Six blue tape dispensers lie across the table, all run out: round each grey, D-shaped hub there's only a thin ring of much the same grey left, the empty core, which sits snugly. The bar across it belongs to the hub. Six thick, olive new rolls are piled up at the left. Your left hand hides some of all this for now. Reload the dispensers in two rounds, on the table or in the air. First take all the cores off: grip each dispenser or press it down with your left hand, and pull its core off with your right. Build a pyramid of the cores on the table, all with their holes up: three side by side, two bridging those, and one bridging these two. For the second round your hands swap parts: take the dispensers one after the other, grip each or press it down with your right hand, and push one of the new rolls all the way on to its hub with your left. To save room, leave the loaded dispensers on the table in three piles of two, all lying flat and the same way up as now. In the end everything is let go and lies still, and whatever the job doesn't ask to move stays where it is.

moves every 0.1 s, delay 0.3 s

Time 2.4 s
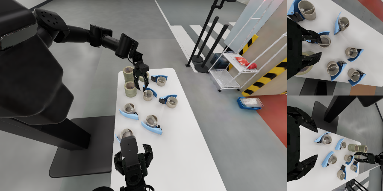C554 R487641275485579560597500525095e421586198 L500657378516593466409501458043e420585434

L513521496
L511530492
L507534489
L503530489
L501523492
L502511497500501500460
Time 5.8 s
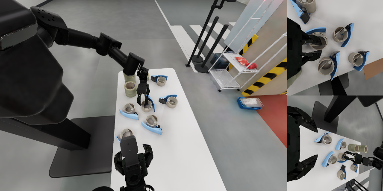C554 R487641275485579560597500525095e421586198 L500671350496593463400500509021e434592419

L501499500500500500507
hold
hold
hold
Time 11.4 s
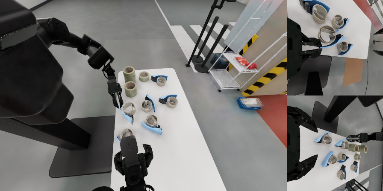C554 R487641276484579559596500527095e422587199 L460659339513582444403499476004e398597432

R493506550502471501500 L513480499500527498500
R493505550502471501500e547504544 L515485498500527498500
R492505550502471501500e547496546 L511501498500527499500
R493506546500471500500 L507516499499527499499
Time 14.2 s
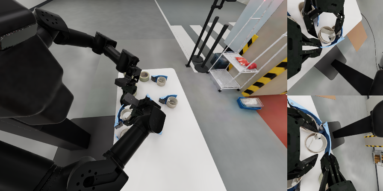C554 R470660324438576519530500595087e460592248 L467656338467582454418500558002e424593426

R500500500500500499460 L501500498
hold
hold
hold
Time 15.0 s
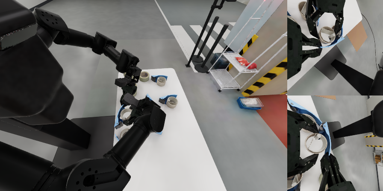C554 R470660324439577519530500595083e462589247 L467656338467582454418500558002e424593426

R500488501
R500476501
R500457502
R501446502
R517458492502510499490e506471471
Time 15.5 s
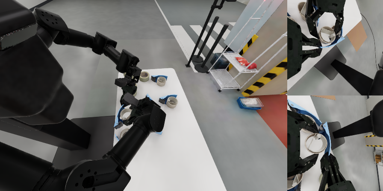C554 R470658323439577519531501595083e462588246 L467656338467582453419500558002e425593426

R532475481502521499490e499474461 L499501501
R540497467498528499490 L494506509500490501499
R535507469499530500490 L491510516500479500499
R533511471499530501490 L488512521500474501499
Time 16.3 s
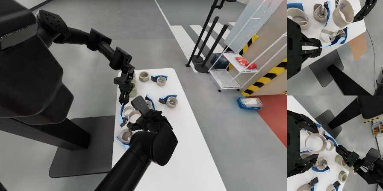C554 R489644312457576548574500567082e457577222 L465660343483582445405501531002e413590434

R531511471499530501490 L491521509500473501499
R531511472500529501490 L493522506500476501499
R531512471500529500490e481505486 L494521503500480501499
R531512472500530500490e482507488 L497517501500489501499
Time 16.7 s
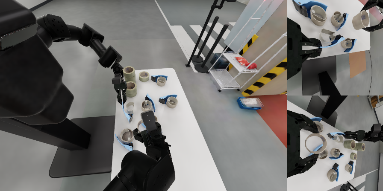C554 R503649302482576562596500528082e449576211 L463666349508581442401502489002e399586439

R530511473500530501490 L496514499
R531510473500529501490 L500508501500500500514
R532510473500529500490 L499504501500500501510
R531511473500529500490 L495482514500500500508
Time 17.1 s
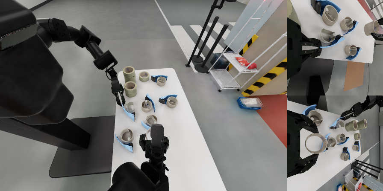C554 R516653291510576564599500485082e442578205 L461674350520582446406501467002e393588439

R531512473500529501490 L490462527
R531511474500530501490 L507455530504499500500
R532511475500530500490 L524459524506498501500
R531511476501529500490 L545473519505497501540
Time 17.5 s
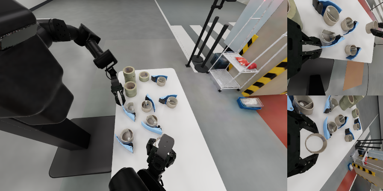C554 R530658280536576554583500445082e440580205 L460670353519581445406500467011e393585441

R531512476501529500490e502526520 L556487518506497501540
R531512476501529500490e504528526 L561499517506496501540
R531511479502529501490 L561502515506496501526
R530513479501526501490 L557505516506496502515
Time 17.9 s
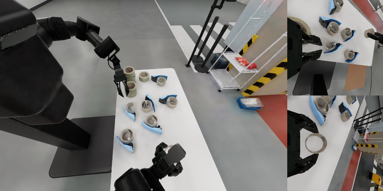C554 R544662268556576533552499414082e440587209 L470658363518586452407500464029e398579443

R530515480501522500490 L555505515505496502507
R522517488501513500490 L547508514505496502500
R513518494501505500490 L539511513505497502500
R506510498 L524514509503498502500
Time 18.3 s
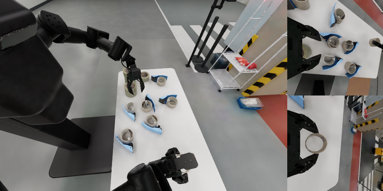C554 R557668257564576508515499401082e443595219 L493659368519589459408501460063e413588435

R502503500 L514516506
R502498501 L505511504
L502504503
L501500502
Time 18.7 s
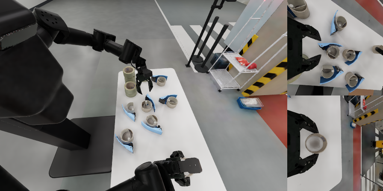C554 R561673254565576504506500400082e445597225 L507663372518592464410501457064e424589429

hold
hold
hold
hold
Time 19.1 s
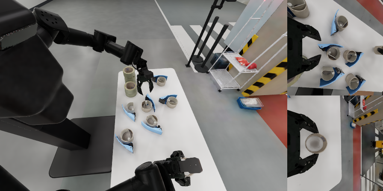C554 R561673255565576504507500400082e446597225 L508665372518592465410501457064e425590427

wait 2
R498507499 L501511497
R497514498 L502522493500499501500
R495517499 L501527491
R496515501 L502525491
R498508502500500500514 L502519494
R498504501500500501513 L500516495
R498502501500500501512 L500509498501500500460
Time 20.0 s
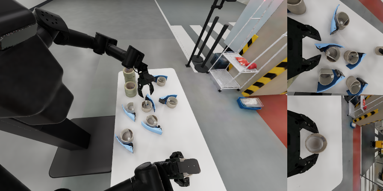C554 R561677254565576504507499400082e445598226 L509672370518592465410500456064e426593424

R499501501500500500507 L499504499501500500460
R493490501 L499501499500500500460
R486481500 L499500499500500500460
R485474496 L499500499500500500460
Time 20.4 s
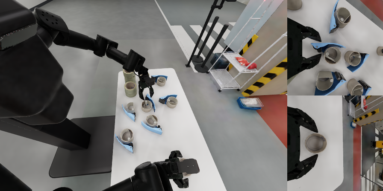C554 R561678254565576504507499400094e445598226 L510677368517592465410500456049e427595422

R484473496 L500500499500500500460
R487478497
R490483497
R494492498
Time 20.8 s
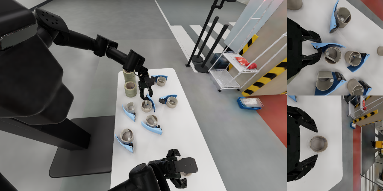C554 R556670255565576504507500400095e441598221 L510677368517592465410500456041e427595422

R498497498
R499501499
hold
R490498514500498500500 L500496500
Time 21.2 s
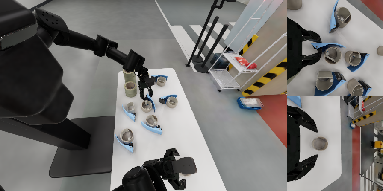C554 R553665254565576504507500400095e438597217 L510677368517592465410500456041e427595422

R481495529500497500500 L500492500
R472492547501494501500 L501474498499509500490
R468490557501491501500 L502459496499518500490
R466489561501490500500 L507457492500521498490
R465490561500491500500 L506464485500520498490
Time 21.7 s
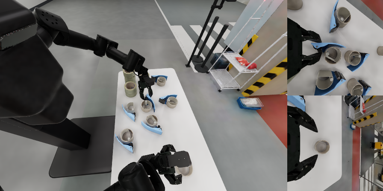C554 R548663261565576505509499400095e437598217 L509675368515592465409499458041e428594422

R464491562501491500500e495517518 L504475484500515499490
R464489563501490500500e496518522 L505483486500510499490
R465489562501490500500 L503492492500505500490
R466488563502490500500 L502496498
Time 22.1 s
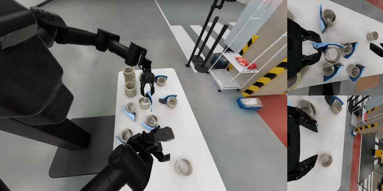C554 R534659283563576513521499402095e435602220 L510660363506592461401500484041e432587425

R464489563501491501500
R463489562501491501500
R465488563501490500500
R466488561501490500500
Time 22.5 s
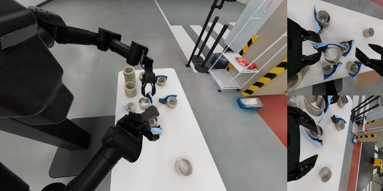C554 R521655306561577521533499406095e435608229 L511657360504592461400500490041e435585423

R469488555501492500500
R473489549501493500500
R479492538501495500500
R484494529
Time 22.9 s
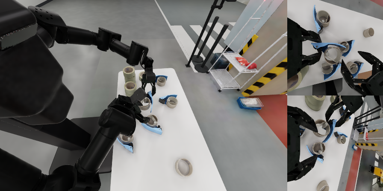C554 R507651329557577528544499410095e436612241 L511657360504592461400500491041e435585423

R492497515
R496499507
hold
hold
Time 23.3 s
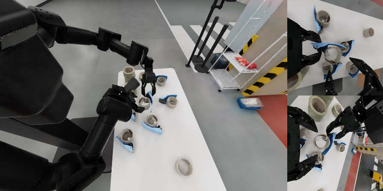C554 R500648342556577531549500413095e436614250 L511657360504592461400500491041e435585423

R506509506500501500500
R513519510500502499500
R514522511
R513520510
R511515508e513492500
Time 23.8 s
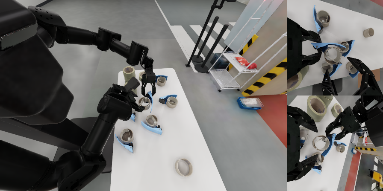C554 R501651344557576531548500412095e437614252 L511657360504592461400500491041e435585423

R509511506e513492498
R506507501499499500460
R503502500499500500460
R501500500500500500460
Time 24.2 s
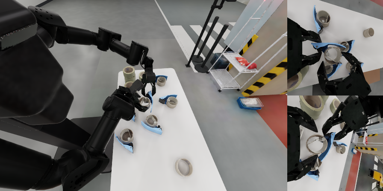C554 R506658348557576531547500412095e439613253 L511657360504592461400500491041e435585423

R500500501500500500460e506495495
R500500501500500500460e506495495
R500500500500499499460
hold
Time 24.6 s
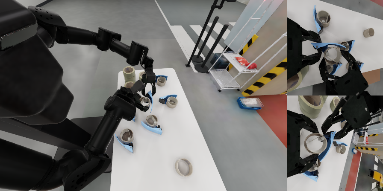C554 R507659348557577530547500412082e441612253 L511657361504592461400500490041e435585423

hold
hold
hold
hold
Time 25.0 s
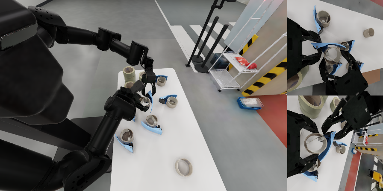C554 R507659348557576531548500412082e442611252 L511657361504592461400500490041e435585423

hold
hold
R500488500
R500475500
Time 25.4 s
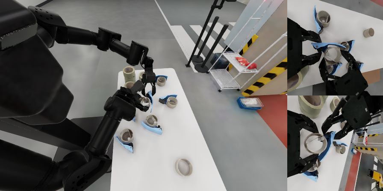C554 R507659348557576531548500412082e442611252 L511657360504592461400500490041e435585423

R502456502 L502501502
R502445504 L501502503
R508449487501502499490 L501502503
R513457470501504499490e516483478 L501501503
R520481451500507499490e507485460 L499508513500502500490
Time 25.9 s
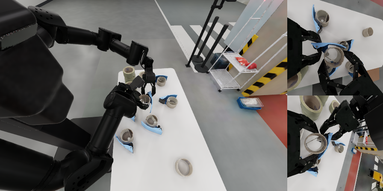C554 R506648347556577530548499412082e445609252 L511657359503592460400500491041e435585423

R524501440499508499490 L499516526500505500490
R520516438499508500490 L499524539501506501490
R519519438500508500490 L499525541501508501490
R519521438500508500490 L499525538500507501490
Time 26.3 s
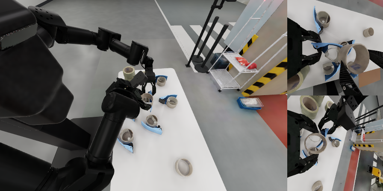C554 R511636334558576527542500409082e448604244 L512658363504592460400501493041e434585424

R520520437499509500490 L499524533500506501490
R519520438499508500490 L499523523500504501490
R518519438499508500490 L499522514500503501490
R519520436499509500490 L499519505
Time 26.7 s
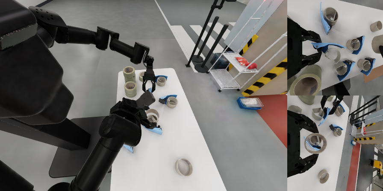C554 R518643311561576522533500406082e441602227 L512668378499592461400501504041e432585426

R519521437499508500490 L499515501
R518521437499508500490 L499508498500500500517
R518520436499509500490 L499503498500500500517
R517523439499508500490e486496488 L499500498500501500515
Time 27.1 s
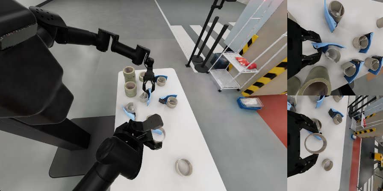C554 R526651288563576515523501403082e434599215 L512675384497592461400500507041e433587424

R517526442499508501490e488499492 L499500498500501500507
R511530455500507501490 L499482505
R509531466500505500490 L500464513
R503530481 L494453500498496499462
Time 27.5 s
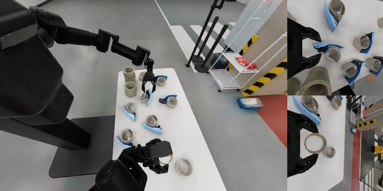C554 R533659265564576509513500401082e429595208 L512677384498592461400500507056e433587424

R501527490 L483453480495493499462
R500515499 L468472457493492500470
R499507500 L462490449493491500488
L456501443493492500500
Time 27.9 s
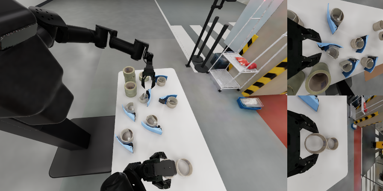C554 R536670253564576505508500400082e426596208 L510663385499591459400500503040e429583429

L458502445493491500500
L458503445493490500500
L458504445493490499500
L457503444493491499500
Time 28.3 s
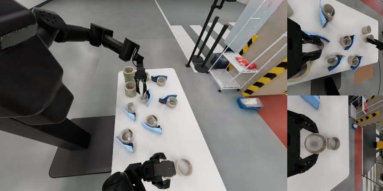C554 R536673252564577505508500400082e426597209 L496659365506587451401501488019e419584435

L457503443492491499500
L457502443492491498500
L457503444493490499500
L457503444493490499500
